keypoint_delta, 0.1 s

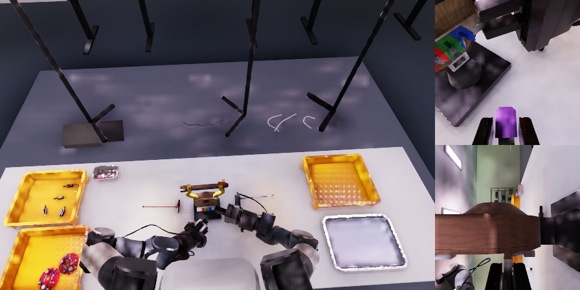R -16 1205 459, -94 0 35, 0 100 0, 8. L -77 1246 373, 54 62 56, 68 7 -73, 22. Camera 1317, -1 82 57, 100 1 0

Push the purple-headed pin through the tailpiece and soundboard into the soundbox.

R500500500500508500500492500 L527498482456489553479493514
